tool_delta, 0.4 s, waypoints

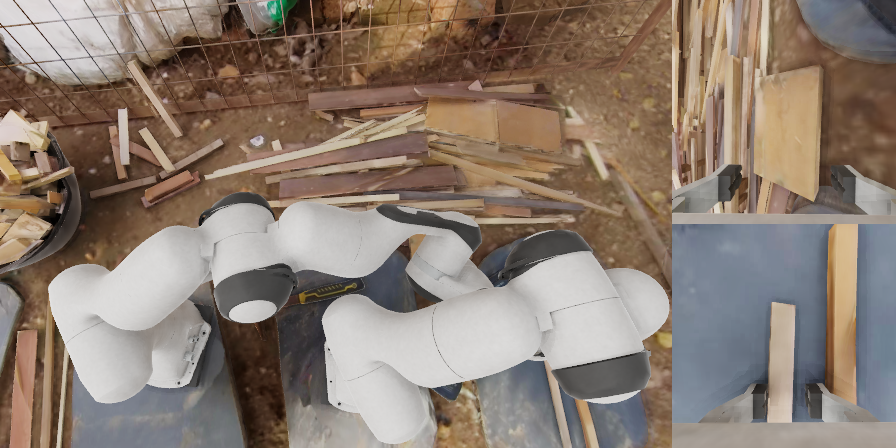R 567 1072 -73, -1 100 5, 98 0 18, 32. L 270 1002 158, -4 87 50, 3 50 -87, 77. Camera 1098, 0 97 23, 100 0 0

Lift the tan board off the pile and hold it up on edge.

R505498436501500500499 L502512544500502503501
